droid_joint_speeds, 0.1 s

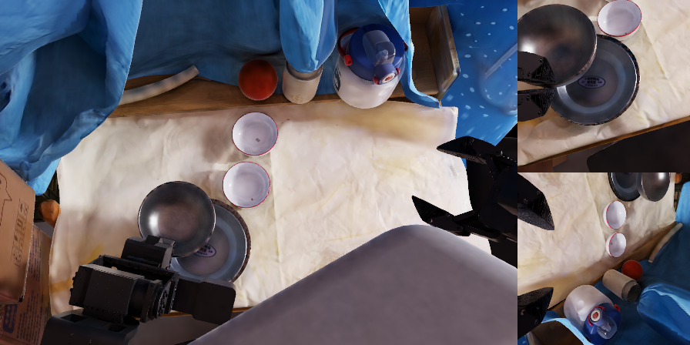R joints 67 -46 -36 -151 -18 28 21, 300 -267 196, 64 39 -66, 70 -66 29, 75. L joints 1 46 -44 -137 -70 31 -82, 299 138 91, 27 -12 -96, -83 47 -29, 4. Camera 150 26 889, 29 -8 -95, -25 -97 0

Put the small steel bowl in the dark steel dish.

[-0.06, -0.17, 0.07, 0.06, 0.07, -0.01, 0.05, 0.24, 0.01, 0.04, -0.09, -0.05, -0.05, -0.13, -0.03, 1.00]
